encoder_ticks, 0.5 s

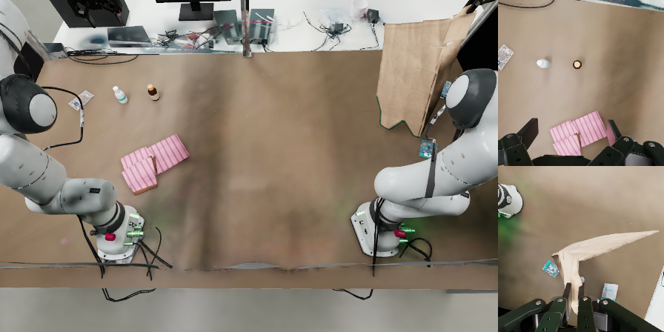R joints -17 0 1 -69 0 69 -122, 477 -671 599, 0 1 -100, 97 26 0, 11. L joints 0 2 -6 -83 -1 89 -13, 574 470 500, 6 -3 -100, 11 -99 4, 88. Camera -267 -25 1099, 43 1 -90, -1 -100 -2
1855,2048,2055,1261,2053,2828,655,11,2044,2073,1985,1100,2032,3061,1906,88

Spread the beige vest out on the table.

1855,2048,2055,1261,2053,2828,655,0,2044,2073,1985,1100,2032,3061,1906,88
